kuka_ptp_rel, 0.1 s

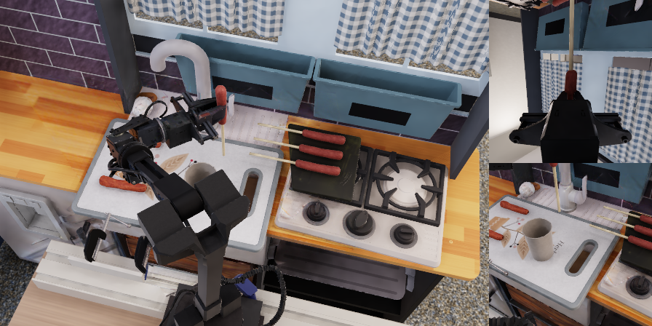R joints 46 -6 38 -84 89 -57, 277 53 239, 68 -72 -11, 72 69 -2, 11. Camera -223 -94 878, 54 11 -84, 22 -98 1

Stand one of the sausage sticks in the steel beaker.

PTP_REL {A1 0.89, A2 0.73, A3 -0.12, A4 0.28, A5 0.20, A6 0.55}
GRIP(6.3)
